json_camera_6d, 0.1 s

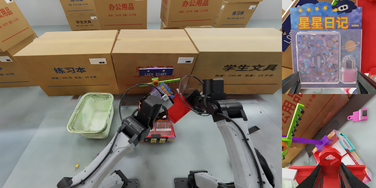R 249 31 616, -10 -7 99, 70 71 12, 26. L 72 40 600, 29 -37 88, 64 76 11, 79. Camera 822, -2 -68 -73
{"right": {"position": [0.249, 0.031, 0.616], "rotation": [0.712, -0.702, 0.024, 0.695, 0.709, 0.118], "gripper": 0.026}, "left": {"position": [0.072, 0.040, 0.600], "rotation": [0.714, -0.528, -0.459, 0.637, 0.763, 0.112], "gripper": 0.079}}

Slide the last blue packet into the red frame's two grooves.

{"right": {"position": [0.249, 0.031, 0.616], "rotation": [0.712, -0.702, 0.024, 0.696, 0.709, 0.118], "gripper": 0.014}, "left": {"position": [0.081, 0.034, 0.605], "rotation": [0.728, -0.496, -0.474, 0.612, 0.781, 0.124], "gripper": 0.067}}
